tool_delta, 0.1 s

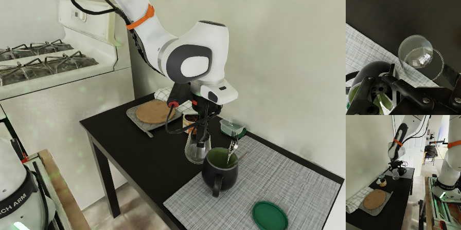R 95 417 505, 1 100 -1, 20 1 98, 87. Camera 520, 0 54 84, 100 -1 0

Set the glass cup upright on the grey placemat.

R506504509499501505500
